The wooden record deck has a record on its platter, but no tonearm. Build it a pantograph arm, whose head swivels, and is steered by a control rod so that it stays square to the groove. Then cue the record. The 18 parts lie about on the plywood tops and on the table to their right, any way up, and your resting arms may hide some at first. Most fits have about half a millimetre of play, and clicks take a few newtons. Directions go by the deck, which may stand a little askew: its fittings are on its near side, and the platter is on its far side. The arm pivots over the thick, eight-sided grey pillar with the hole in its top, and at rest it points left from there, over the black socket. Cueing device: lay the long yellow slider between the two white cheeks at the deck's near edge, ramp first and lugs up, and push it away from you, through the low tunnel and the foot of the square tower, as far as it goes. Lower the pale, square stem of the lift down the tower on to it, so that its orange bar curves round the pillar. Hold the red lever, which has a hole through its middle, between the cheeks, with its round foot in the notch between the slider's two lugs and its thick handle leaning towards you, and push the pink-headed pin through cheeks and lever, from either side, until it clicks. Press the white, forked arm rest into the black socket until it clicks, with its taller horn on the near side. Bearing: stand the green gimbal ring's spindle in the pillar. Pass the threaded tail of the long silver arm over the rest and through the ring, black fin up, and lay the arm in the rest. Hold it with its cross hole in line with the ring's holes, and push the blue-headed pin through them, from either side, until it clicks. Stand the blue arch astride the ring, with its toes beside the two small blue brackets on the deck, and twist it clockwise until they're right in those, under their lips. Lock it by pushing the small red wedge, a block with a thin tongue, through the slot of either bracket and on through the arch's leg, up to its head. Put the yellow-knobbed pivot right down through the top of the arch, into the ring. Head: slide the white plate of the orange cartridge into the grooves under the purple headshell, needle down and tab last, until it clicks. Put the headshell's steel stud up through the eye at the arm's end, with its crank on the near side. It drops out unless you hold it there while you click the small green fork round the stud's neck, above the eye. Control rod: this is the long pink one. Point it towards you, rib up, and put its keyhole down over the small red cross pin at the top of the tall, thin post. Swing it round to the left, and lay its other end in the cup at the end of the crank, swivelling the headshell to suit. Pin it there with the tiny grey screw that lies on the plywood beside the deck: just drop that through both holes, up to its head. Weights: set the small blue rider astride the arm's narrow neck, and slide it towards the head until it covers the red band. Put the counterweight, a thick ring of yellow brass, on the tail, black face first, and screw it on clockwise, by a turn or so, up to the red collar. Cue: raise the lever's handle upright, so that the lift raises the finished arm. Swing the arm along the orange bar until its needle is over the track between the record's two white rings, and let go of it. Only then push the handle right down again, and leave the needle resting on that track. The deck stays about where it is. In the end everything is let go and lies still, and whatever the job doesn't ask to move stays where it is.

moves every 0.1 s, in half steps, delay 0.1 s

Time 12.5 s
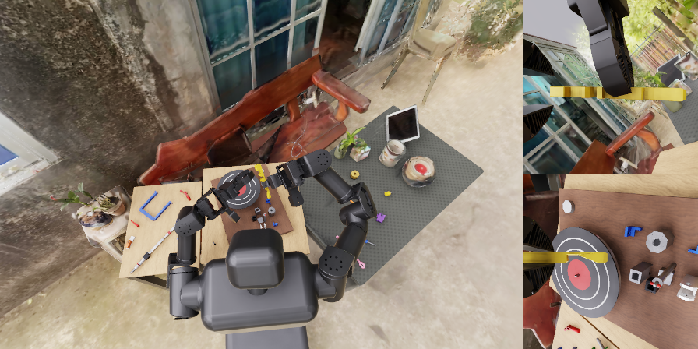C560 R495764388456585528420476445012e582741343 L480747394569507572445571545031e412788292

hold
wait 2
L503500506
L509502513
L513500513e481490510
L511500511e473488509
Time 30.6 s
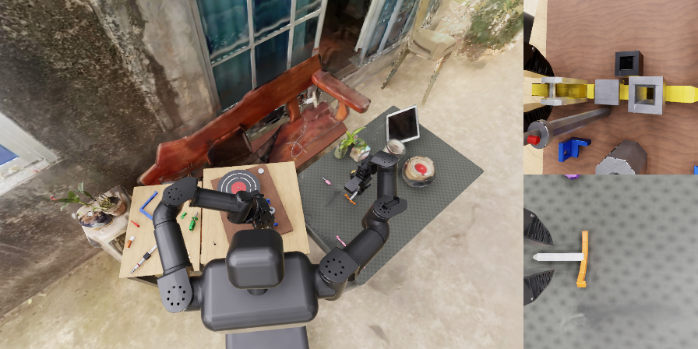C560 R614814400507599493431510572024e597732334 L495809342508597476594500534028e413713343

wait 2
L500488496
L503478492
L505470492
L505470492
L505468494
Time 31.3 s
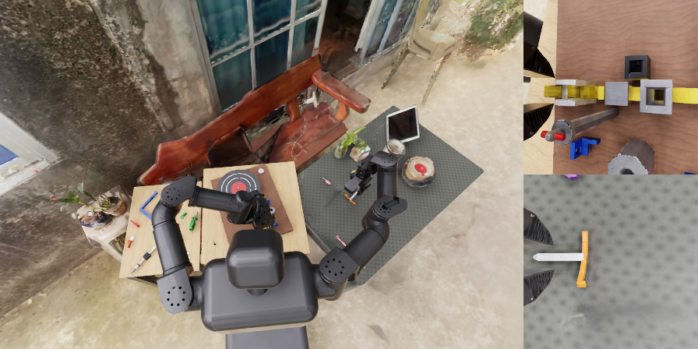C560 R614814400507599493431510572024e597732334 L495805340508597476594501534028e413711343

L505468492
L505470492
L505476494
L502486498
L502494498
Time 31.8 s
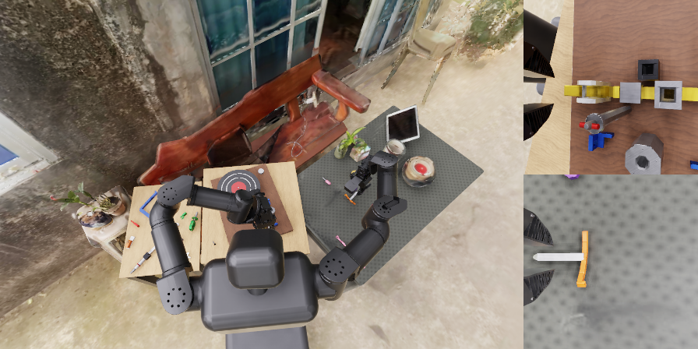C560 R614814400507599493431510572024e597732334 L496799339508597476594500533028e412708343

hold
hold
R497510494500500498507
R491518487500500498507
R490520483498500500505
R491522487
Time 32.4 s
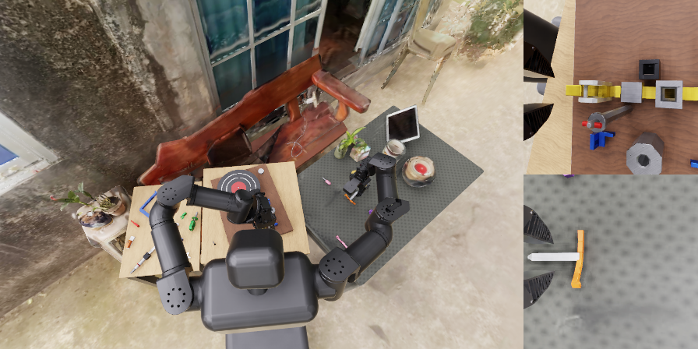C560 R612817398508599492431511572029e600733331 L496799339508597476594500534028e412708343

R495526489
R497522492
R501520494
R502520496
R505522494
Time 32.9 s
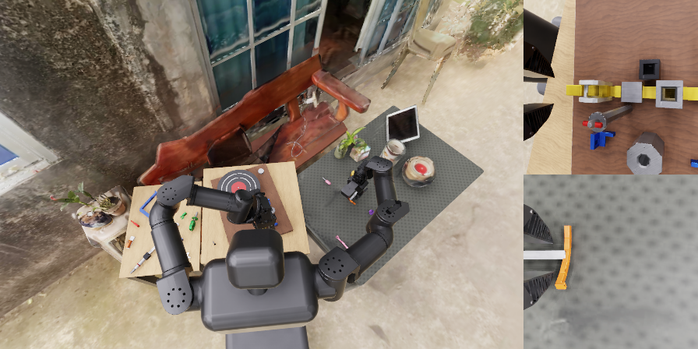C560 R611821397507599493431510572029e601735330 L496799339508597476594500534028e412708343

R503514494
R502512496
R500512496
R500508496498498500471
R502504496500498500471
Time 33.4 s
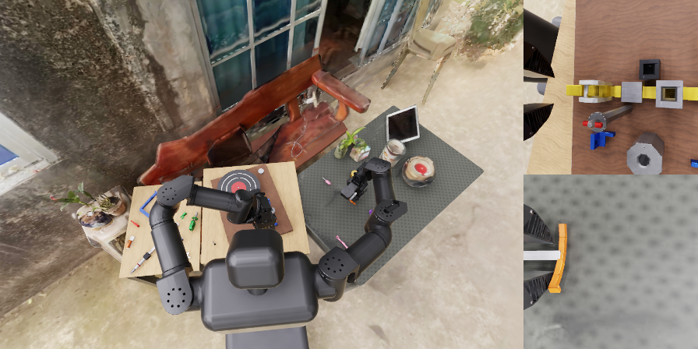C560 R612824397507599492431510572026e600736331 L496799339508597476594500534028e412708343

R502502498500500500479
R502502496500500500492
R502502498500502500492
R502502498498500500492
R502490498
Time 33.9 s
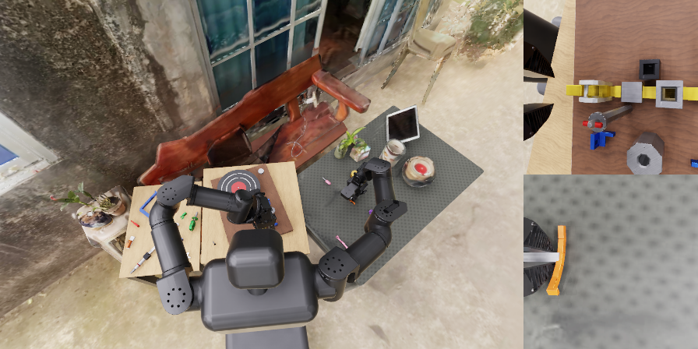C560 R612824397507599493431510571010e600736331 L496799339508597476594500534028e412708343

R502478498
R500476500
R502474502
R500472500
R500474502
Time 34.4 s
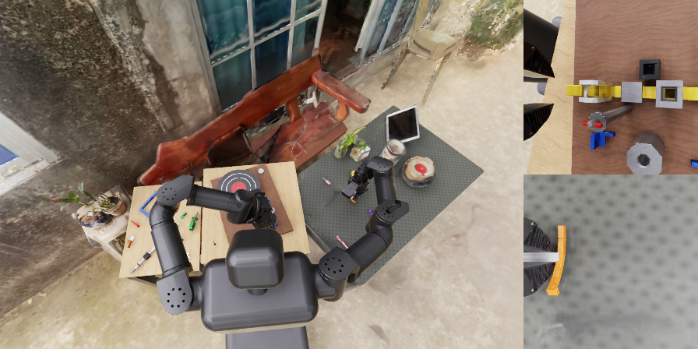C560 R612819396507599491430511571010e601734330 L496799339508597476594500534028e412708343

R500486502
R500494502
hold
hold
L502500500500498498500e498500500
L508498501497494494500e494502499
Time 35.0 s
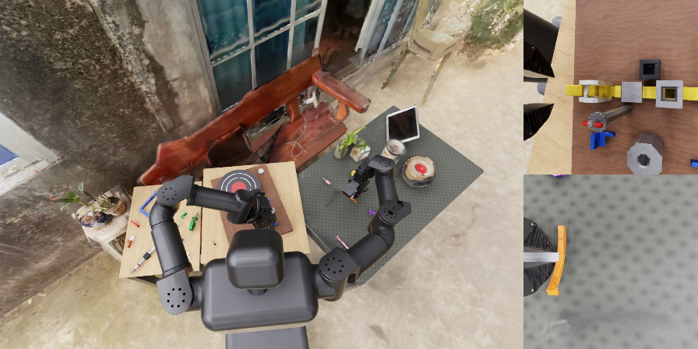C560 R612818396507599492430511571010e602733329 L496799339508597476594500534028e411708342

L518494502493486487500e486506497
L529490507490476481500e481508494
L537486514486468476500e475512493
L542480522485462472500e469514491
L544474537483454468500e461516488
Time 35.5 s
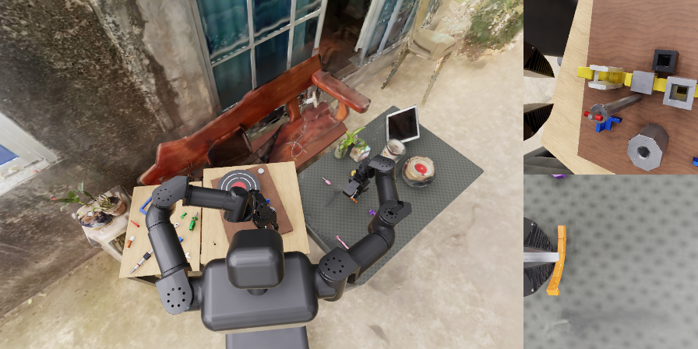C560 R612817396507599492431511571010e602733329 L503795340528592472585490552028e407709341

L541468550483446466500e457518484
L535462568484440464500e452520481
L523460585484434464500e450520477
L507460605483428466500e450520475
L486464619483424470500e451522473
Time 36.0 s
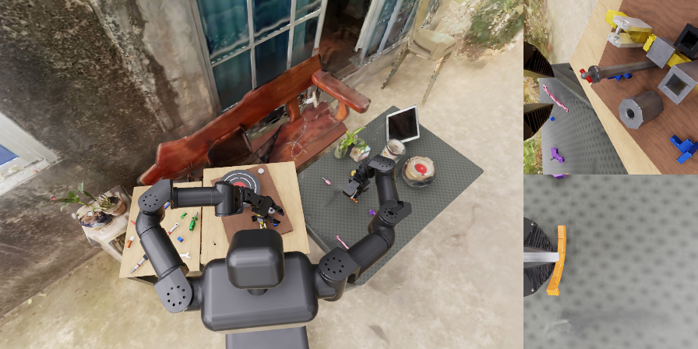C560 R612817396507599492431511571010e602733329 L513784360571570489534480592028e395714336

L463470629483422472500e451522469
L438478632482418476500e449522465
L412490632480418480500e452520463
L389502621480418484500e452520461
L368514611479418490500e454518459
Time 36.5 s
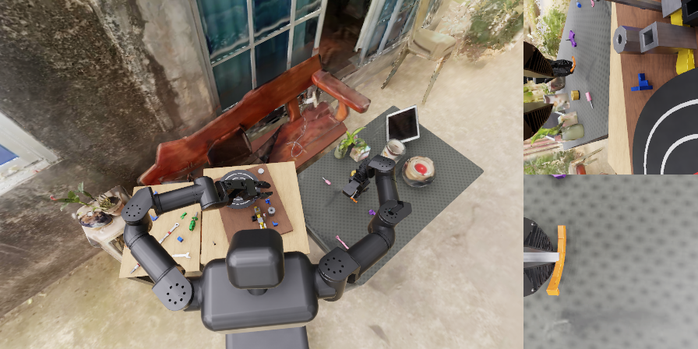C560 R612817396507599492431511571010e602733329 L498779390576557531467494594028e384718328

L356524590477422494500e458516458
L348532571476426496500e460516458
L344540548476430500500e462514456
L348542527474436501500e466512458
L358542510476444502500e470510461
